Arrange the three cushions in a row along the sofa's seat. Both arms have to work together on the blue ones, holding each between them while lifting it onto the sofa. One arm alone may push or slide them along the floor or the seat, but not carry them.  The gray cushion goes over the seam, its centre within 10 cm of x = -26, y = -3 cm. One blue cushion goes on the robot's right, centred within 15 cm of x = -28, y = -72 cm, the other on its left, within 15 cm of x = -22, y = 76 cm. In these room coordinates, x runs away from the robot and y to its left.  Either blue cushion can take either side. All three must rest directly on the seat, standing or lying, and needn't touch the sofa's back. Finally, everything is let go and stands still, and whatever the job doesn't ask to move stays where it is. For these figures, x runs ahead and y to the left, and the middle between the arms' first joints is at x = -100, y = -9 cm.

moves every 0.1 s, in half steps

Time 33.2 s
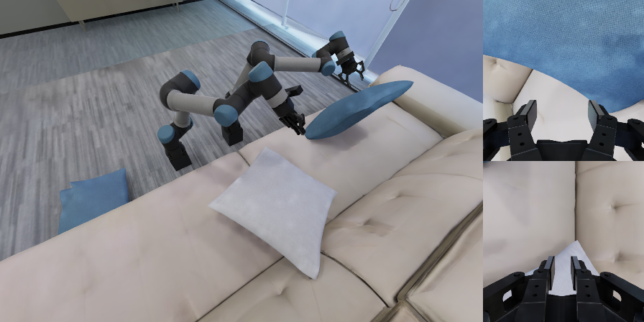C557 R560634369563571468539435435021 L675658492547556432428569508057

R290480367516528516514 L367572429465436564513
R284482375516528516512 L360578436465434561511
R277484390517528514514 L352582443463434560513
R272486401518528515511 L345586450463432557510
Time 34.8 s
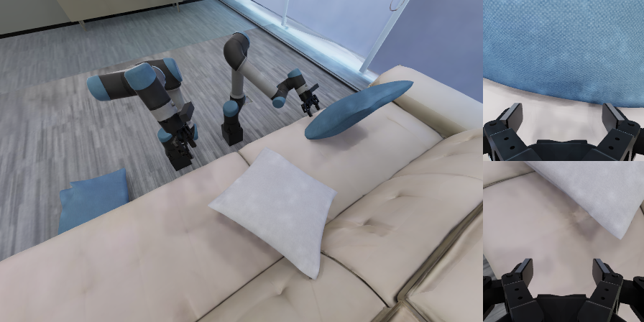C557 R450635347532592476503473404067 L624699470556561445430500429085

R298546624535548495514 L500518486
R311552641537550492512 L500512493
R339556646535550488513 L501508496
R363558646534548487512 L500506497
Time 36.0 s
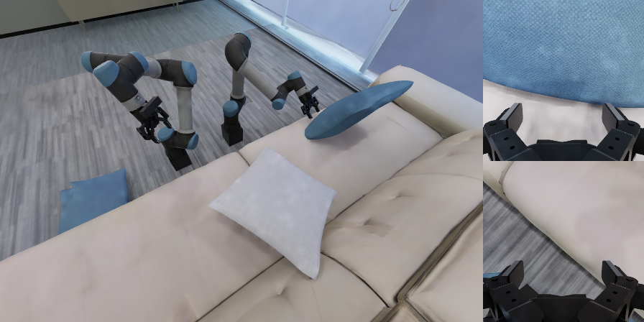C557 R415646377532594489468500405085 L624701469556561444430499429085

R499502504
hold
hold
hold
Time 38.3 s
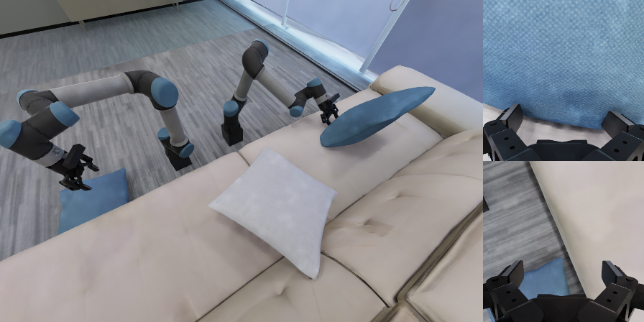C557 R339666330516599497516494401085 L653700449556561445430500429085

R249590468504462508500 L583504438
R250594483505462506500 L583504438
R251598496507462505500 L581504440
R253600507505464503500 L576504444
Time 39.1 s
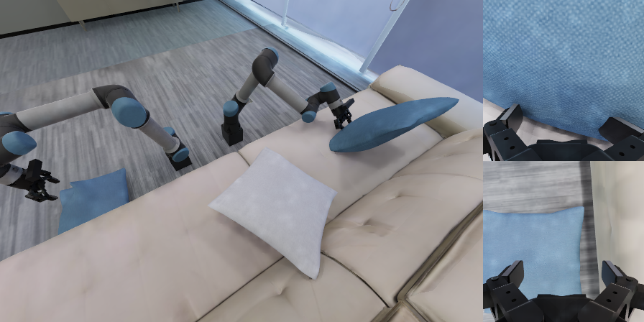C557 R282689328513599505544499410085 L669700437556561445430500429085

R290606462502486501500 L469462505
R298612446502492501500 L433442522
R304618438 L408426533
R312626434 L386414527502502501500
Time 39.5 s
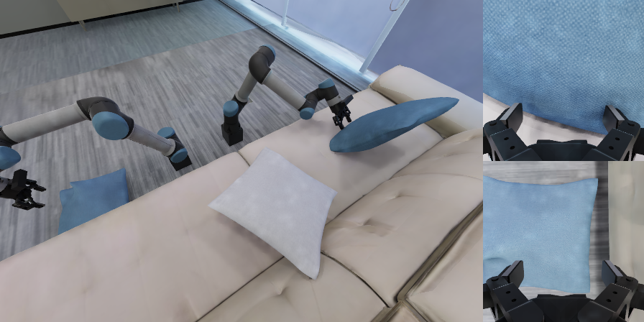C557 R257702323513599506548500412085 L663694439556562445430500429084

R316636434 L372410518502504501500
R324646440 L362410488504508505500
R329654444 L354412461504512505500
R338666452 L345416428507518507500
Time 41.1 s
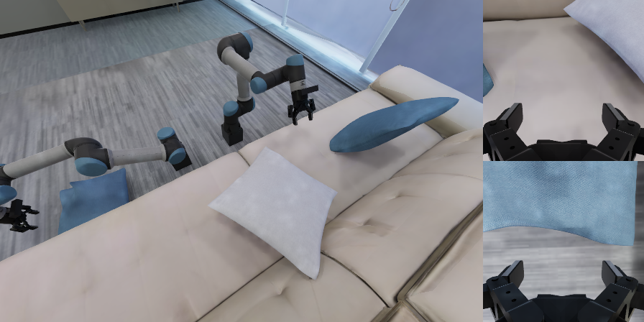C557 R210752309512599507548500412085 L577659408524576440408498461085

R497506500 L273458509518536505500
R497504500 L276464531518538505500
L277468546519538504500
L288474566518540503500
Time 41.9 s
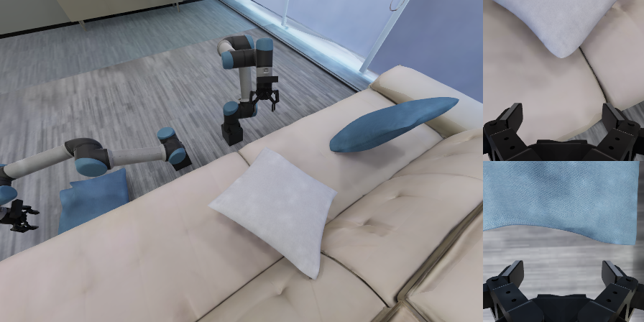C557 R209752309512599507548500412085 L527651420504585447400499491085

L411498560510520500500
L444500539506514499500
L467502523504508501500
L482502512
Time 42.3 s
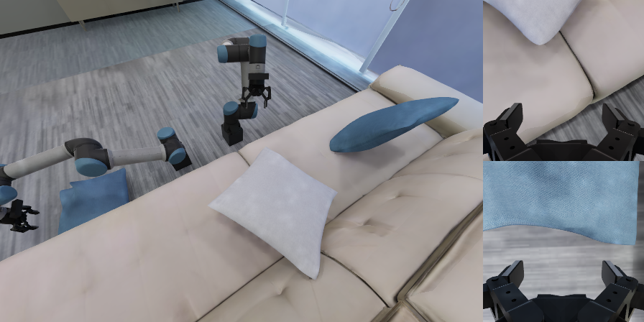C557 R209752309512599507548500412085 L519651426501586450400500498085

L491502506
L496502502
hold
hold
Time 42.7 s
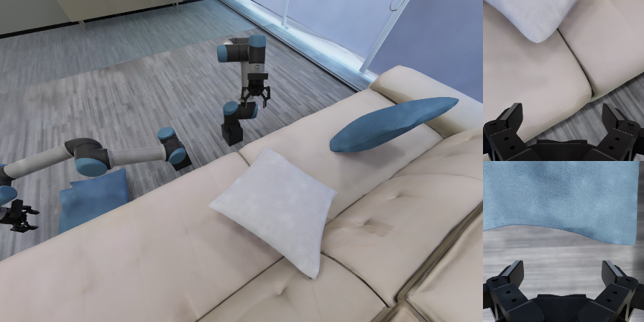C557 R209753309512599507548500412085 L518651426500587450400500499085

hold
R498508499
R496518495
R490546490
R483574486499500502500
R478606479498500503500
R471630475
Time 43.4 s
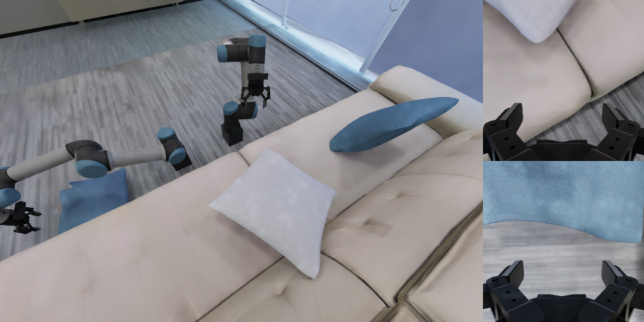C557 R208759308512599506548500412085 L518651426500587450400499499085

R473642476497500505500
R477648477
R485640482
R495632487
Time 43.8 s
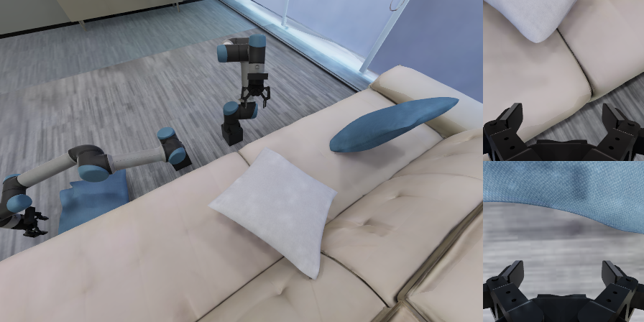C557 R204775306510599505548500412085 L518651426500587450400499499085

R510612497
R523596506
R542570520
R556550532
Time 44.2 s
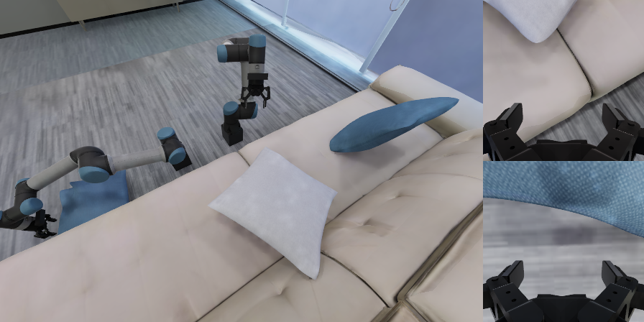C557 R206788307510599505548500412085 L518651426500587450400499499085

R570526547
R578510560
R583502570500498500500
R587498578
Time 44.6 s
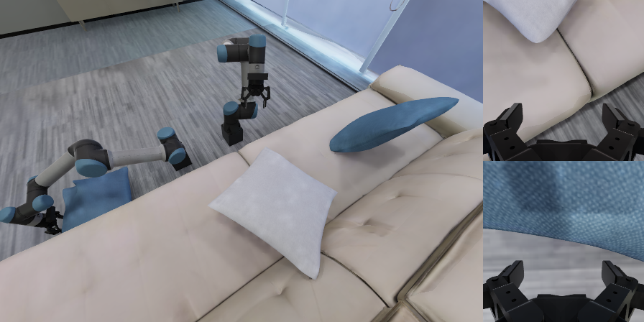C557 R215790314510599505548500412085 L518651426500587450400499499085

R589498585
R590496588500496500500
R590496590
R590496590
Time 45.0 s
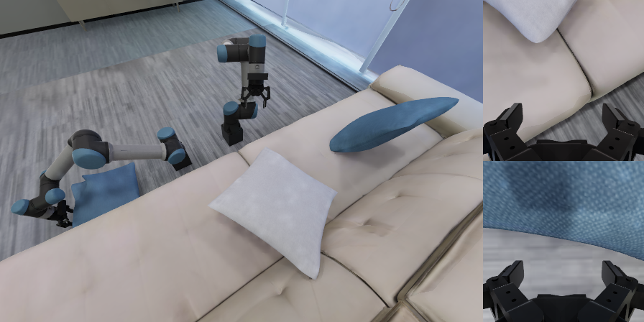C557 R226790324511599505549499413085 L518651426500587450400499499085

R590496590503496500500
R590496590
R590496590
R590496590
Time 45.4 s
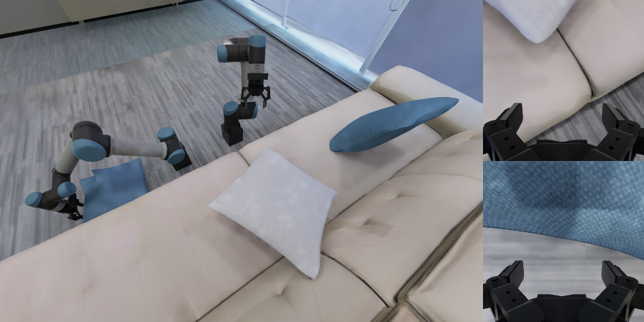C557 R237790334511599506550500414085 L518651426500587450400499499085

R589496589500498500500
R589496589
R589496589501496498500
R590496590
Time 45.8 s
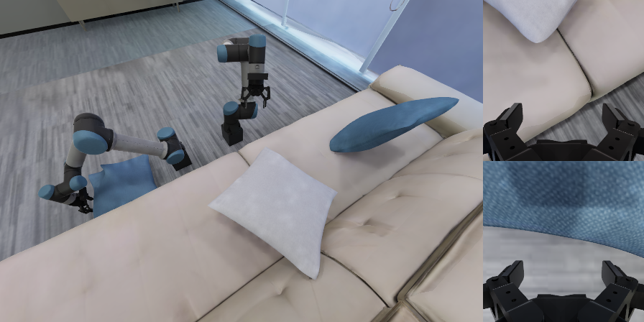C557 R247790345511599507551500414085 L518651426500587450400499499085

R590496590
R589498592
R582498585
R575498577500498500500
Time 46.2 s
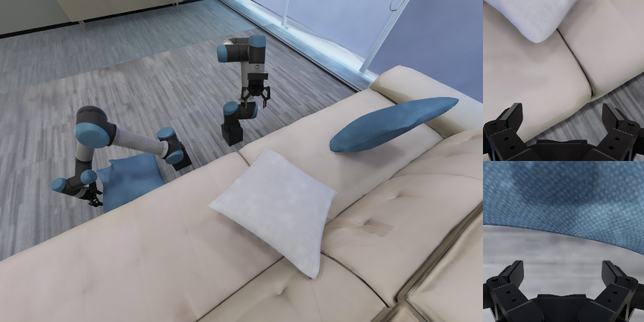C557 R258790356512599507552500415085 L518651426500587450400499499085

R560498561
R547498548
R531498532
R518498520
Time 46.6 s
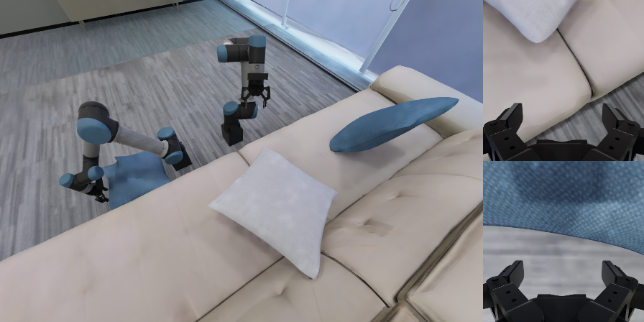C557 R264790362512599507552500415085 L518651426500587450400499499085

R509496511
R504496505
R500496503
hold
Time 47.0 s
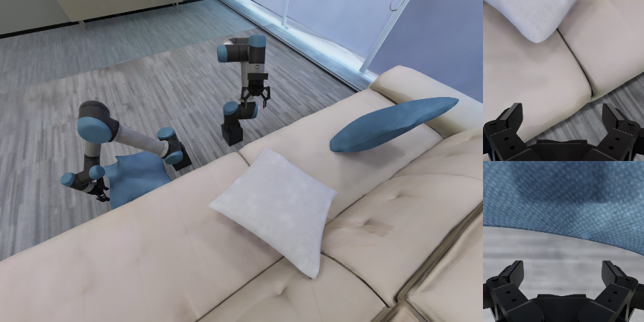C557 R265790363512599507553500415085 L518651426500587450400499499085

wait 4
R497496498 L493498493501504498500
R493490495 L489496485501506498500
R484476491 L470492462501516498500
R476462488 L454488443504522498500
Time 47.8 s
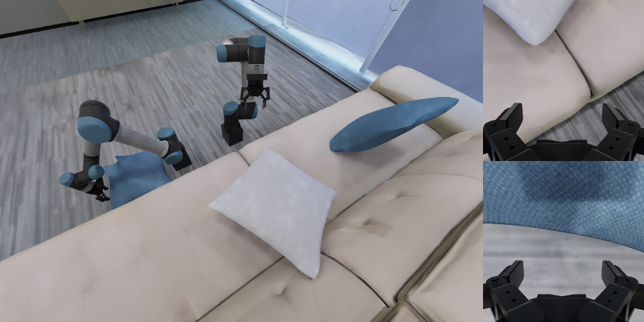C557 R264788363512599507553500415085 L517651425499587451400500501085

R461446492501508498500 L426484414505534496488
R450434499501514498500 L402482392507544497488
R435424520500528497489 L374480370508556496480
R426416539500540497489 L353480355510562497480
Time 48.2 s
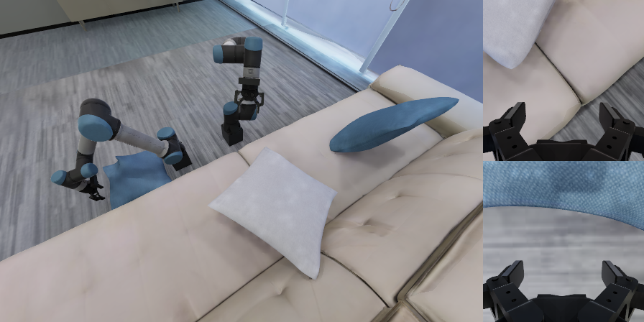C557 R259781363513599507548500412085 L507649413493588454402501518075

R420416569498556496475 L332484350509568494477
R414418594499568494475 L317488350509568494483
R416422617497580493467 L304494358509570494479
R417426635499586492472 L297500365509568494483
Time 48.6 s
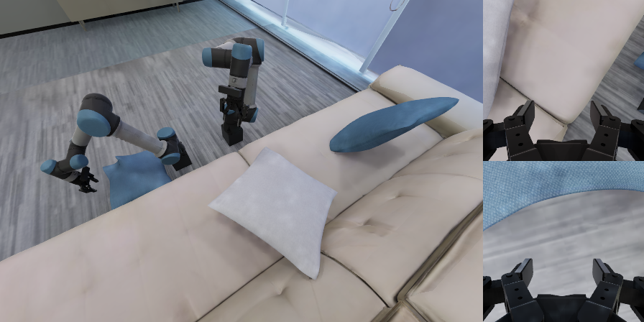C557 R249772373516599503523499403063 L486647394483590460410502544058

R424428647499592492466 L289506376508568496479
R429428653497594490472 L282512386508566496483
R436428658498596489467 L276518399506566495480
R443428661498596489473 L272524411506566495484
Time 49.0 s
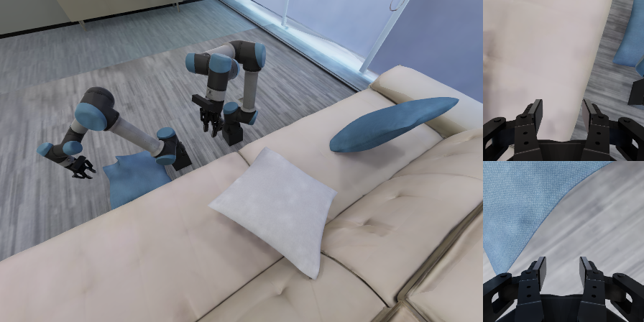C557 R240763392519598495485498401035 L461648380475592469426503567041

R458438661493588485467 L267530424505564496480
R471448660489580485473 L265534435505564496484
R494468655477564481476 L262538450505562496479
R513484648467552481482 L260542459505560496483
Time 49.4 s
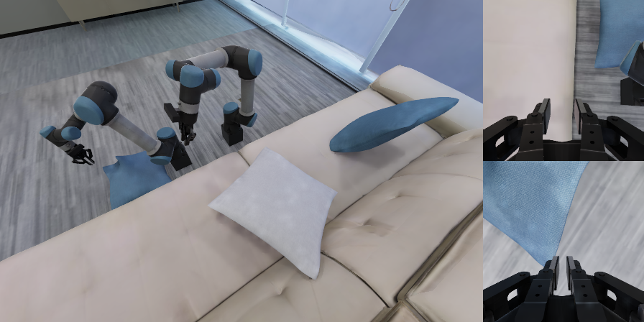C557 R237757411522596484453496412008 L433652371470593479446502584025

R538506637450534484490 L262550470505560496478
R557522628436520487500 L265556477505560496482
R569532614425510496500 L275570479503562495481
R576536604416504505500 L287582480502562494486
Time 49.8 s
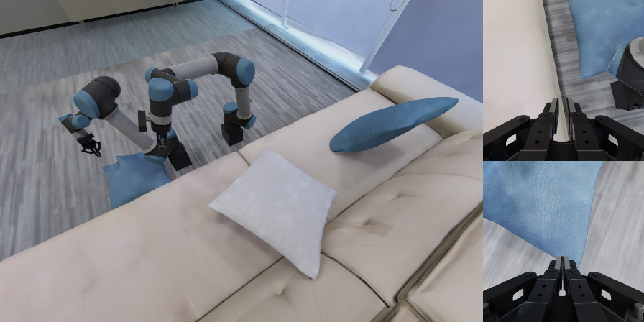C557 R242759427525588459443479421001 L406658368468594488469501595008

R574532593414504518500 L305600475500566490490
R571528587413506527499 L320614471498568489494
R562520583418514537499 L339632465496570488500
R554512580420520544499 L355646459496572485500
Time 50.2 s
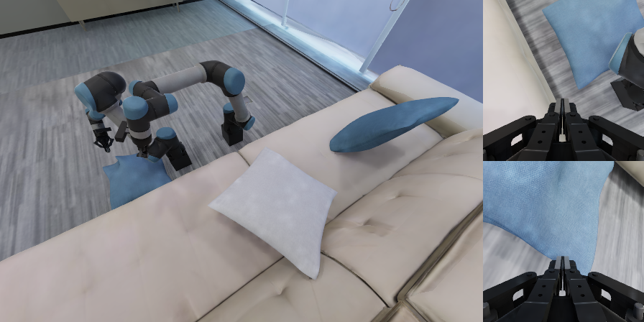C557 R251762439516570430445448435001 L384671364470595496497503600001

R542504579427528551499 L368658458495574487500
R535498579434534556499 L376666457493574485500
R526494574444536556499 L383674462495574487499
R519492570452538554499 L388678465495574487499
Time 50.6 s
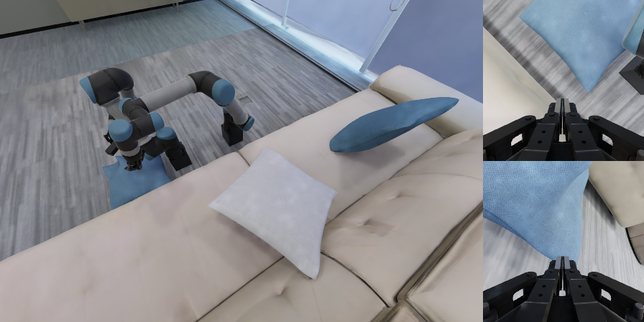C557 R256761448493548413454421460001 L369691359475597502527504596001

R513492561463534545499 L391682470496574488499
R510494551471530538499 L395684475496574488499
R505496538480522528499 L401688481498574489499
R504498525487516518499 L404690487498574489499
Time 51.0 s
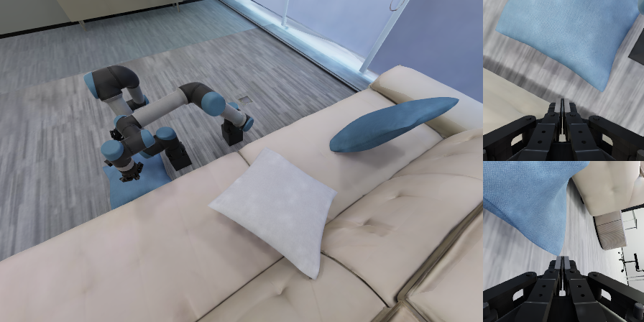C557 R257760455475534409465410476001 L357713355482598508555504583001

R502500514492510511499 L411684494500570490499
R501502508495506504499 L419676497500566493499
R500504503 L431656501500558493499
L440636502501550496499
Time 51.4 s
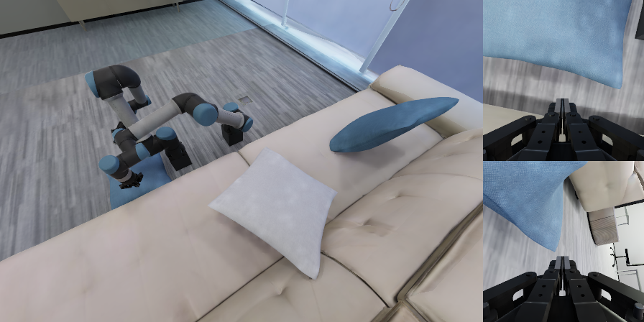C557 R257760456471532410467408478001 L347733354488599512576501565001

L454604502501538496499
L465580505500528497499
L478552504501518498499
L485532504501512498499
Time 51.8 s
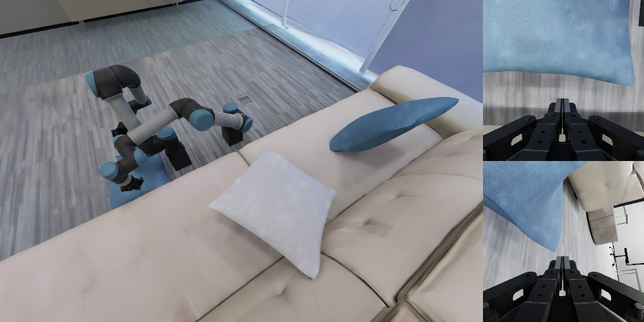C557 R257760456471531409467408479001 L343744355491599513584500554001

L490518503500506500499
L493510503
L494506501
L496506502
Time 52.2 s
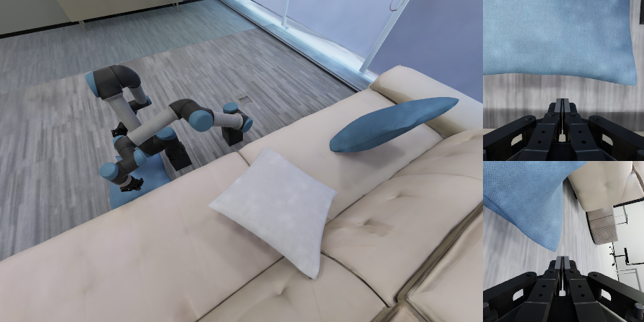C557 R257761456471531409466408480001 L343745355491599513585500553001

L496506502
L498504503
hold
hold
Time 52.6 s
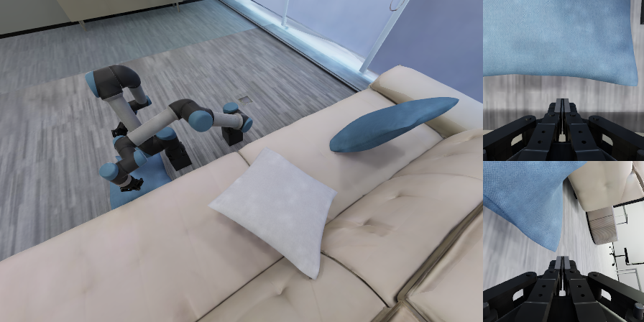C557 R257761456471531409466408480001 L342745355491599513585500553001

hold
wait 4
R503504500 L500508497
R507510497 L500520497
R519528494499498502499 L496550495500502500499
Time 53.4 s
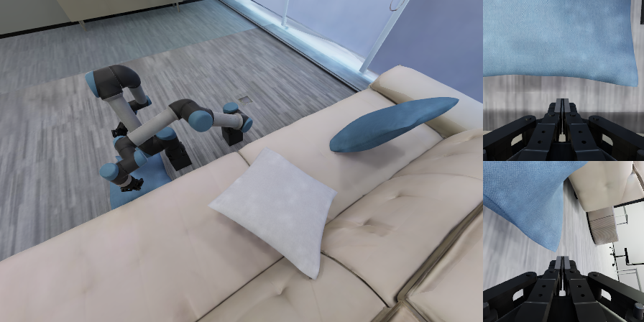C557 R257761456471531409466408479001 L342746355492599513585500553001

R530546489 L495580494
R543566484497496500499 L492616490500504500499
R553582481497496498499 L491642489
R557592479495496497499 L491654489498504499499
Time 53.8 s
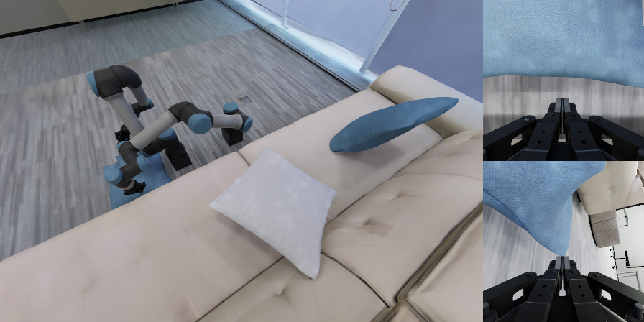C557 R262767454472531409467408479001 L341758354492599513586500552001

R558598477495496497499 L490660490498504499499
R552602475 L493652493
R546604473 L495646494
R536602474 L497632498
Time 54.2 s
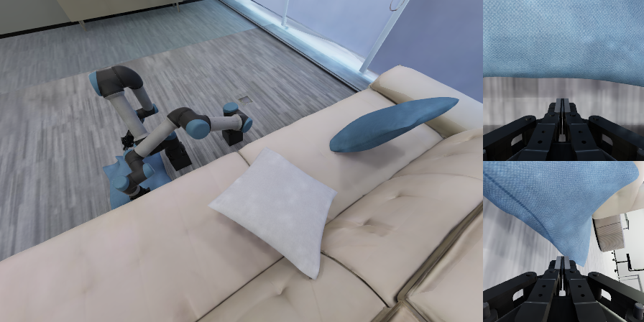C557 R268779452474530408467408480001 L340776353492599513586500551001

R528600474 L497622500
R524586473 L497604505503502500499
R521572473 L494588508
R521552471 L491564516506502502499
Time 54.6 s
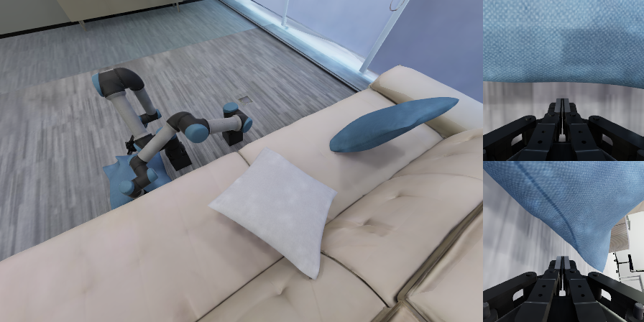C557 R270789449474530408467408480001 L340789353492599513586500550001

R521534471 L488544521508502503499
R522522469 L484526526508502506499
R520512468 L484516530508500506499
R519508469 L484510530508500506499
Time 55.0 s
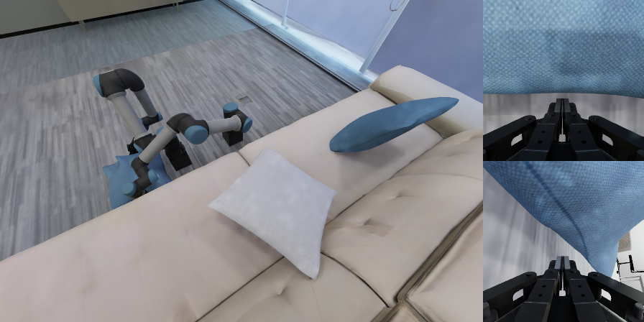C557 R273792446474530408467408480001 L338792355491598516587500550001

R518504471 L484508530509500504499
R514504476 L484504526508500503499
R513502478 L486502524506502502499
R511502481 L486502520
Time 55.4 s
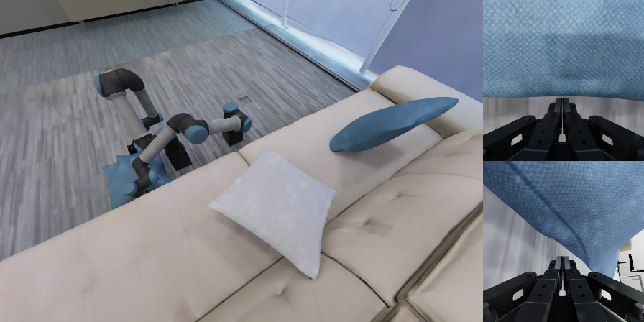C557 R273793444473530408467408479001 L338793357490598518586500551001

R513502482 L487502518
R513502482 L486502517
R513502482 L486502517
R513500482 L486502517
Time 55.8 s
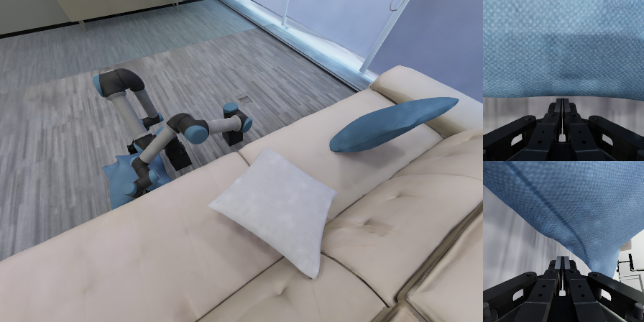C557 R273793444473530409468408479001 L338793357490598518586500551001

R513500482 L486502517
R513500482 L486502517
R514500483495498497499 L485502518
R514500483495498497499 L485502518
R514500483495498497499 L485502518
R514500483496498495499 L485502518
R514502483496498495499 L485502518
R514502483496498495499 L485502518
R510494482495498497499 L483496517
R507488483495496497499 L481488516505500503499
R498472479495496497499 L475472514507500505499
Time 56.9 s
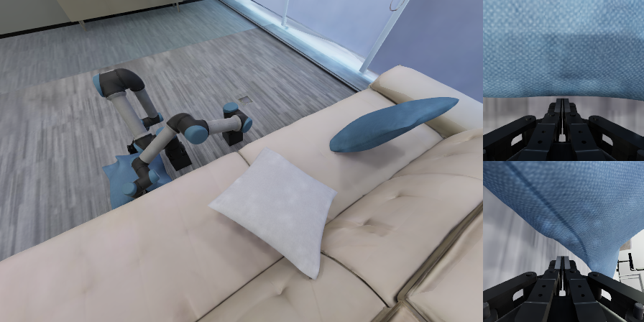C557 R273792444473530409467408479002 L338793357490598518586499551001

R489456478497494498499 L470456515507500505499
R477438474498494496499 L461436514508498506499
R466424471498494496499 L453418511510496507499
R455414466498494496499 L446408511509494509499
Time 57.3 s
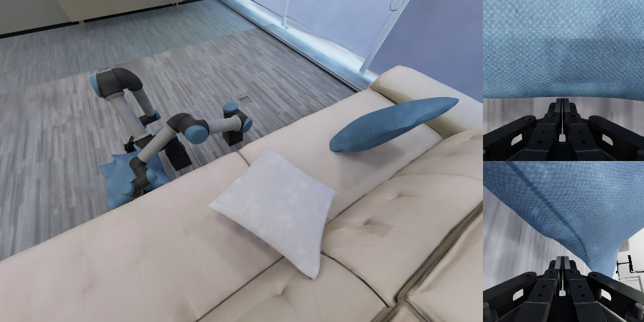C557 R269786443474530408468408479002 L336788357489597521585499552001

R448410463498494496499 L440402509510494510499
R440410460498494499499 L437398507510492510499
R434410458 L432398506510492510499
R431412456 L431400508512492511499
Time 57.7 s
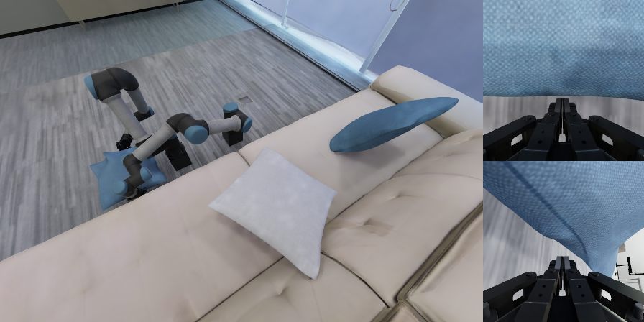C557 R261775440475530408468408478002 L331776356485596523583499555001

R427412454500496500499 L430404509513492509499
R432420457 L433414509513492509499
R438426459 L436420511511492508499
R454442465 L445436513510494507499
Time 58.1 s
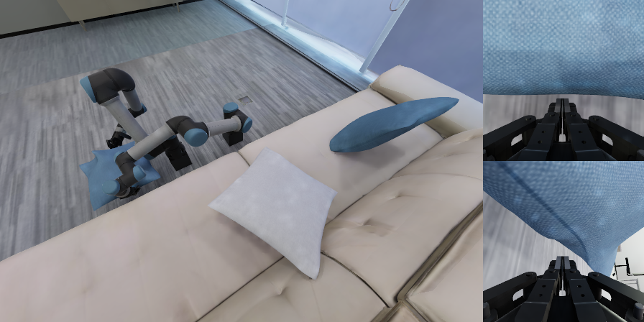C557 R252765436476531408469408477002 L325766355482595527581499559001

R466456471500496497499 L454450514507496507499
R482472477 L464466516505498506499
R493484483 L471478517
R500492486 L476486517
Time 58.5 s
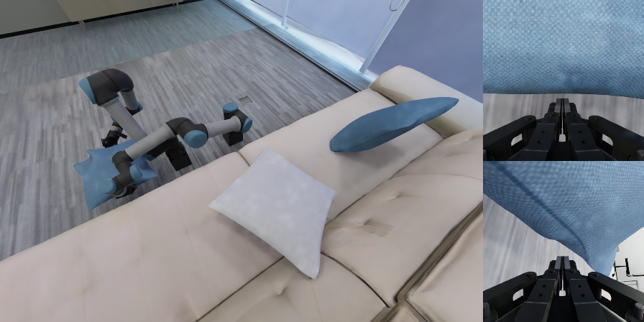C557 R248760434476531408470408477002 L322762355479594528580500560001

R504498488 L479492517
R506500487 L480494518
R508502489 L480496518
R508502489 L480496518
R508502489 L480496518
R508502489 L480496518
R508502489 L480496518
R510502490 L480496518
R510502490 L480496518
R510504490 L480496518
R510504490 L480496518
R502496484 L480488518
R495488479500494497499 L477480518505498503499
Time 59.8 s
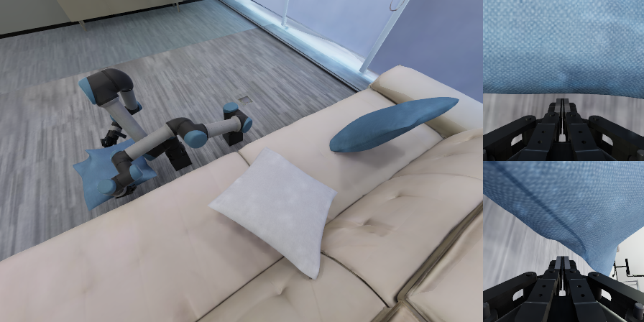C557 R247760434476531408470408476002 L322761355479594528579500561001

R476468464500490497499 L473460518507492507499
R458450451500484497499 L469442520510486510499
R438428435500478497499 L463422521514480512499
R423412422500474497499 L461400521514476515499
